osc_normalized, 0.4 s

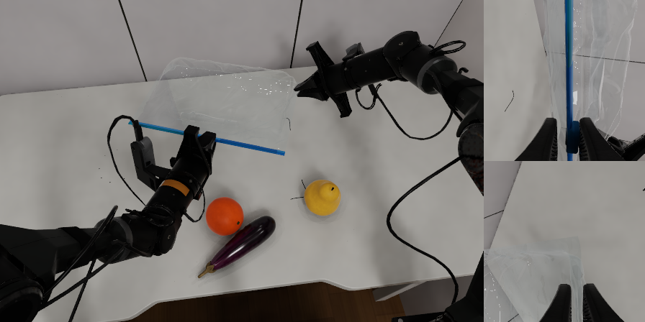R 501 -162 153, 36 63 -69, -55 -45 -70, 7. L 381 49 172, 86 -42 -29, 28 -9 96, 13. Camera 4 30 751, 49 -6 -87, -12 -99 0

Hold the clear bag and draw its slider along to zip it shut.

[0.000, 0.000, 0.000, 0.000, 0.000, 0.000, 1.00, 0.111, 0.272, -0.009, 0.000, 0.000, 0.000, 0.82]
